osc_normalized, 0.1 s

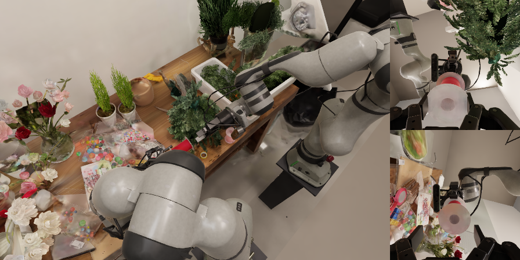R 350 121 306, 13 98 -13, -22 16 96, 82. L 361 230 296, -12 -99 13, 97 -9 24, 60. Camera 37 413 1049, 40 -35 -85, -67 -74 0

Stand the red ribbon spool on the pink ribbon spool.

[0.000, 0.007, 0.001, 0.000, 0.000, 0.000, -0.85, 0.000, 0.000, 0.000, 0.000, 0.000, 0.000, 0.54]
